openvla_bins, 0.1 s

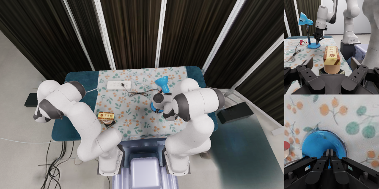R 145 113 1301, 12 27 96, -39 90 -21, 1. L -404 133 1130, 98 16 11, -8 86 -50, 85. Camera 1229, 0 -50 -86

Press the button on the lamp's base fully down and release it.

124 127 121 128 128 128 124 128 128 128 128 128 128 255
